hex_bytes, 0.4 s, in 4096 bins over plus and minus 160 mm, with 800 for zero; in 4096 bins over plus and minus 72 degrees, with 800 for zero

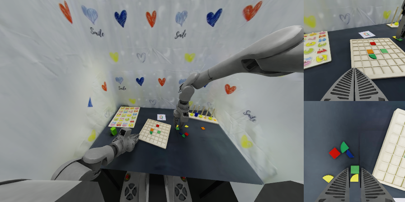R 212 555 473, 0 100 0, -100 0 5, 31. L -105 556 391, 35 58 74, 90 1 -43, 0. Base. Camera 582, 0 54 84, 100 0 0

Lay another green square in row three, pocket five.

8337FF8707FF80D801BBD800800800800800800FFF800800800
